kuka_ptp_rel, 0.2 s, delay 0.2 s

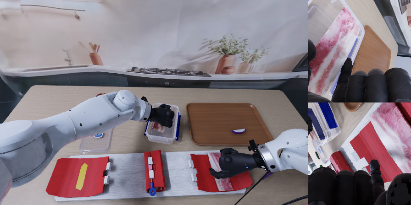R joints -39 -13 3 -94 -120 -8 -57, 352 -268 74, 26 -2 -96, 4 -100 4, 68, tips -22 -115 208, -18 -198 199, -10 -146 111, 0 -145 100, 18 -139 91. L joints 26 -75 -2 -54 123 -12 36, 577 -52 97, 50 -2 -87, -11 -99 -4, 55, tips 2 114 209, 7 179 202, -2 137 116, 12 137 103, 26 136 94. Camera 84 -9 698, 69 0 -72, -1 -100 0

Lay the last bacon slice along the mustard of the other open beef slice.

R: PTP_REL {A1 -0.09, A2 0.42, A3 0.90, A4 0.68, A5 4.39, A6 -1.94, A7 2.39}
R: GRIP(59.2)
R: SET_thumb({thumb_x 3.3, thumb_y -2.7, thumb_z -0.2})
R: SET_index({index_x 1.8, index_y 2.0, index_z -0.5})
L: PTP_REL {A1 0.23, A2 5.69, A3 -0.31, A4 -7.89, A5 -0.51, A6 -1.48, A7 -2.29}
L: GRIP(47.2)
